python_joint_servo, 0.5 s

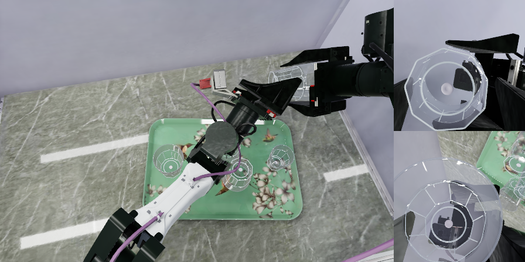R joints -7 98 105 -61 -18 88, 429 -264 292, 58 25 -77, -80 4 -59, 76. L joints -51 143 113 54 -1 -75, 428 -252 295, 60 -69 39, -44 12 89, 86. Camera 153 2 743, 41 -9 -91, -20 -98 1
right.servo_j([-0.116, 1.705, 1.832, -1.072, -0.315, 1.528])
right.gripper.move(0.076)
left.servo_j([-0.884, 2.500, 1.967, 0.944, -0.017, -1.315])
left.gripper.move(0.086)

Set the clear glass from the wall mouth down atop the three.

right.gripper.move(0.035)
left.servo_j([-0.880, 2.503, 1.975, 0.942, -0.019, -1.315])
